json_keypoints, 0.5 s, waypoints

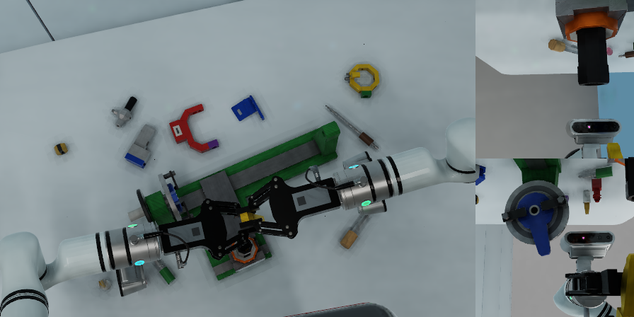R 253 -1 220, 2 99 -14, -100 2 0, 14. L 253 -8 179, -3 -99 -13, 100 -3 0, 21. Camera 112 49 1063, 26 -7 -96, -26 -97 0
{"right": {"points": [251.1, -120.3, 237.2, 269.8, -1.8, 220.3, 236.3, -1.2, 220.4]}, "left": {"points": [256.3, 111.0, 195.1, 273.8, -8.4, 179.4, 232.5, -7.3, 179.4]}}

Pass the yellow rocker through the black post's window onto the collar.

{"right": {"points": [248.7, -119.2, 235.9, 255.6, -0.6, 216.4, 235.7, -1.2, 215.8]}, "left": {"points": [238.8, 164.2, 194.2, 270.3, 47.1, 182.1, 228.7, 43.2, 183.6]}}
